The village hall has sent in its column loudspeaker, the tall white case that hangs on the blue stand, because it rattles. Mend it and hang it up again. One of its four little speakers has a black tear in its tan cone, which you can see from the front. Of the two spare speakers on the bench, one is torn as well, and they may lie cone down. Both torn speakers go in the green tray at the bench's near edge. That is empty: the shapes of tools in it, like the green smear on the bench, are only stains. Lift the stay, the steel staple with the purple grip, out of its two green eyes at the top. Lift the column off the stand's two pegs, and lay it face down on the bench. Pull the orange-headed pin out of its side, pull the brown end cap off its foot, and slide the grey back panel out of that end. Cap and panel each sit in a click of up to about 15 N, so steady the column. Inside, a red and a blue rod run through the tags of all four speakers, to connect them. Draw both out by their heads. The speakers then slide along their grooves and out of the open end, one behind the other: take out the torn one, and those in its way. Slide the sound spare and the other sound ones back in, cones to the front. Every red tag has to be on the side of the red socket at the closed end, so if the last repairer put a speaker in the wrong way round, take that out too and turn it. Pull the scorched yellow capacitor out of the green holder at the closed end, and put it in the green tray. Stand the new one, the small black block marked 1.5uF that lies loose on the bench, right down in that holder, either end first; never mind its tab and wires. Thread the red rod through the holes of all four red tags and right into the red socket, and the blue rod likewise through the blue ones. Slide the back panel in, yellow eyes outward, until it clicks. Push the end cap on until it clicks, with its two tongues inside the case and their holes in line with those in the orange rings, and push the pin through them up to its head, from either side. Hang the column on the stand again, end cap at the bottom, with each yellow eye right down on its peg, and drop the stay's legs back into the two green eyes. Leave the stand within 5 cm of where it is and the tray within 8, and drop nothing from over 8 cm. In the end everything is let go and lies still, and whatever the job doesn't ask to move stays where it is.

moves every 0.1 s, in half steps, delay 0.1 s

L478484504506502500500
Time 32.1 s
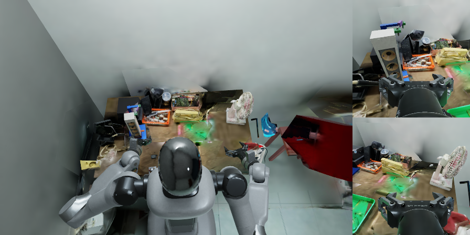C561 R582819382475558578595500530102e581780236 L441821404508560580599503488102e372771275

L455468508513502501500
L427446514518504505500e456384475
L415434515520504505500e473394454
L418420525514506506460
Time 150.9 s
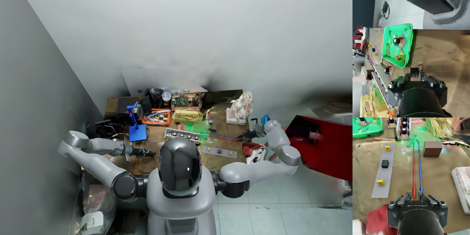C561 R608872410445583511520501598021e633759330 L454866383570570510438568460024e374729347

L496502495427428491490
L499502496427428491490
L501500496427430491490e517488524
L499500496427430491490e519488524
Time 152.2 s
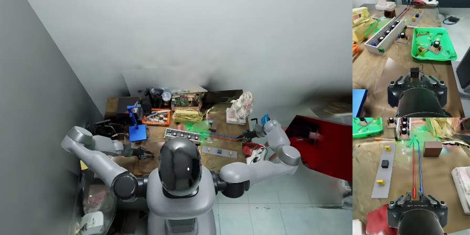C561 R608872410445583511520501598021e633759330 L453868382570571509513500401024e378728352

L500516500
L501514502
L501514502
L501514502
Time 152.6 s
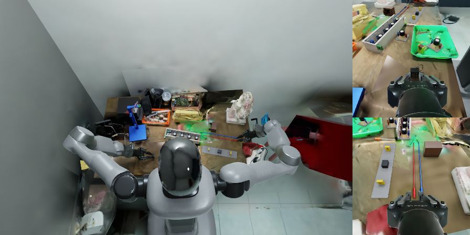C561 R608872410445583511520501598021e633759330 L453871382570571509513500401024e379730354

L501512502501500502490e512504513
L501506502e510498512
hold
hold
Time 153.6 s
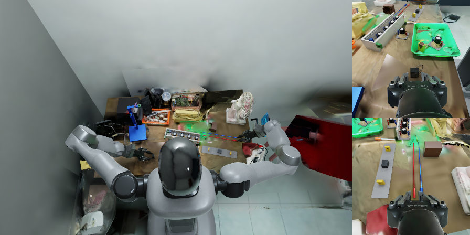C561 R608872410445583511520501598021e633759330 L453873382569572509513501401044e380731355

hold
hold
hold
L491480498
L482460497499500504500
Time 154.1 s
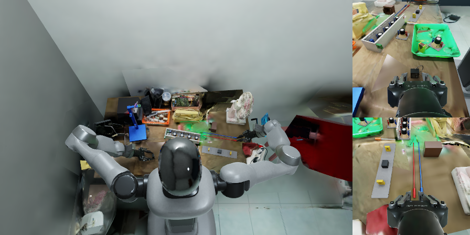C561 R608872410445583511520501598021e633759330 L453872382569572509513500401044e380728355

L490460501498500517500
L504468499495502528500
L516472498494502533500
L516478498497500534500
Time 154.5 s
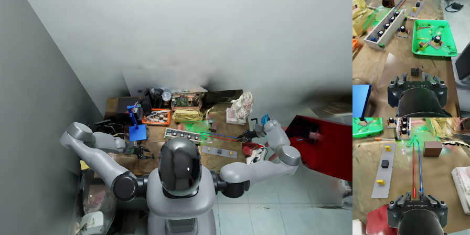C561 R608872410445583511520501598021e633759330 L450866383554584507513500401044e381718355

L517482493496502532500
L517484493494502533500
L516484500494502533500
L519484501496502532500
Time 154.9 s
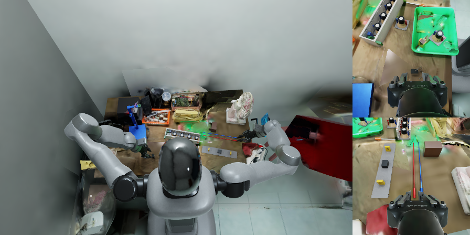C561 R608872410445583511520501598021e633759330 L452863382531595504513500401044e390710362

L515486502499502525500
L515488500498502517500
L504494501498500509500
L505498503
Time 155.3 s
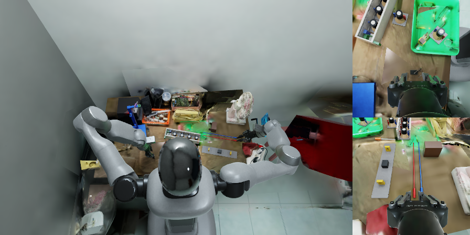C561 R608872410445583511520501598021e633759330 L453861382518598502512500401044e398707367

hold
hold
L501516502
L499528502
L499530504
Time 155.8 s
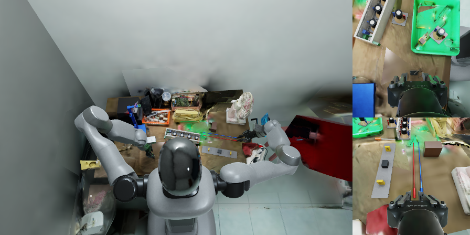C561 R608872410445583511520501598021e633759330 L453864381517598502512499401044e399708368

L502518508
L504514507
L504514505
L501516504
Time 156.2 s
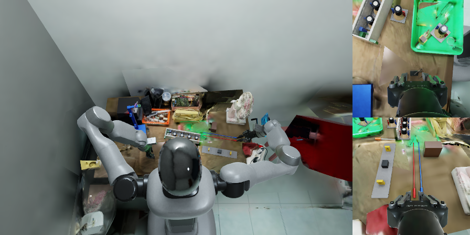C561 R608872410445583511520501598021e633759330 L453868382517598502512499401044e400711370

L501516504
L504514505
L504514505
L504510505
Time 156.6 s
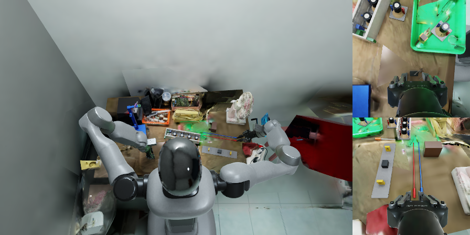C561 R608872410445583511520501598021e633759330 L453871382517598502512499401044e401714371

L501504504
L504500505
L504500505502500499460
L504500505502500499460
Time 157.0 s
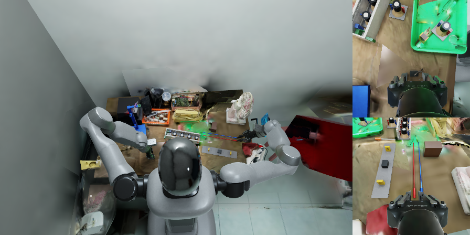C561 R608872410445583511520501598021e633759330 L453871382517598502512500401034e401715371

L502500501502500499467
L502498501500500500476
L502500499499500498476
L501500502500500500476
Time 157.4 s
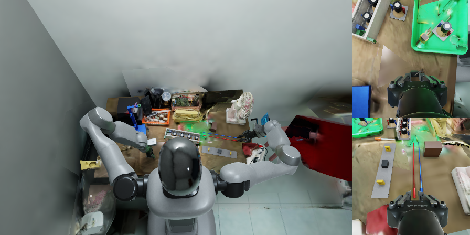C561 R608872410445583511520501598021e633759330 L454871382518598502512500401024e401715371

hold
hold
hold
hold
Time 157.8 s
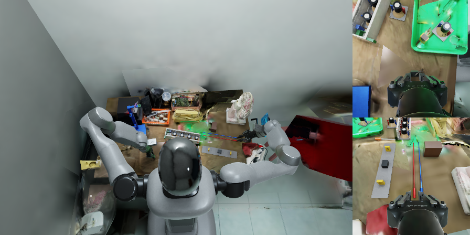C561 R608872410445583511520501598021e633759330 L453871382517598502512500401024e401713371

L501476502
L502454501
L520452519502504501490
L534464534502510506490
L534476534504510505490
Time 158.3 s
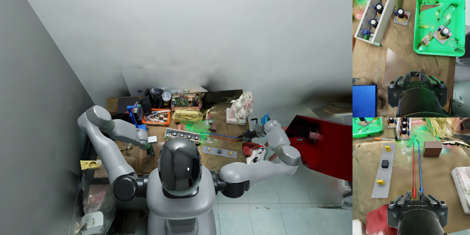C561 R608872410445583511520501598021e633759330 L457863386515599502509501400024e403709371

L533478543506508507490
L533478545505510509490
L543472557504512507490e568472523
L537472560505510509490e569472518
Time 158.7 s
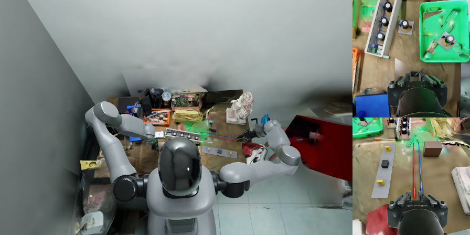C561 R608872410445583511520501598021e633759330 L464859394511599504502504400024e413705374

L534472563507512509490
L535472559507512509490
L532474562507512511490
L534476563505514511490
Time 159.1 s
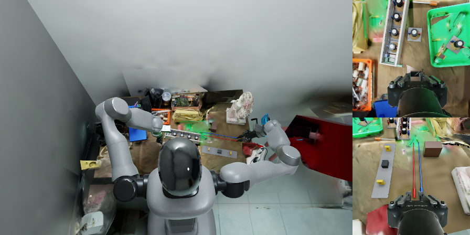C561 R608872410445583511520501598021e633759330 L471854405504600507493508401024e426701377

L533480566505512511490
L530492564507512511490
L526504555507512509490
L520510542504510507490e522528513
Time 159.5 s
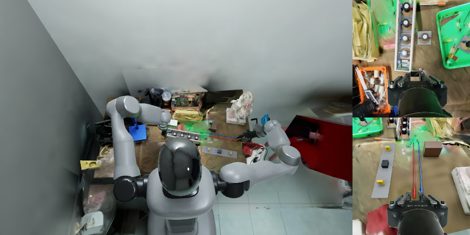C561 R608872410445583511520501598021e633759330 L477852417498599511483510402024e436702380

L514508536504508507490e509528510
L514506527504504505490
L510506520
L506508515501504504490
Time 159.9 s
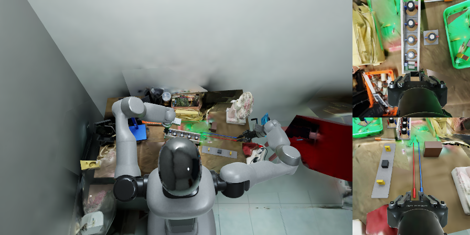C561 R608872410445583511520501598021e633759330 L480853423495599513479512403024e440706381

L504510513
L505510511501504502490e493524506
L501510512501504502490e487526506
L507510509501502502490
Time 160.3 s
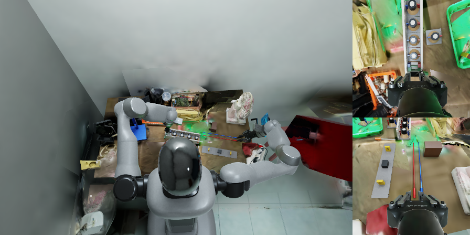C561 R608872410445583511520501598021e633759330 L481855425493599514476512404025e441709382

L505508509
L504504505
hold
hold
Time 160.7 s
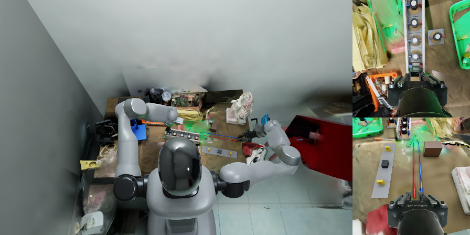C561 R608872410445583511520501598021e633759330 L482856426493599514476512404025e441711383

hold
hold
R482496503503492495518 L496512499
R464494506504484491518 L493522498
R436486509506476490514 L496532499
